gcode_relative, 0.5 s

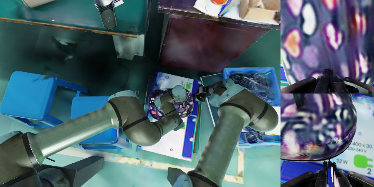R 605 -380 190, -7 40 -91, 99 16 0, 10. L 530 -266 236, 4 -25 -97, 99 15 0, 1. Camera 230 1 1530, 24 3 -97, 14 -99 1

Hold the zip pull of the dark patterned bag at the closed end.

T1 G91 G1 X4.9 Y0.7 Z0.0 A0.0 B0.0 C0.0 S0.1
T2 G91 G1 X0.0 Y0.0 Z0.0 A0.0 B0.0 C0.0 S0.0
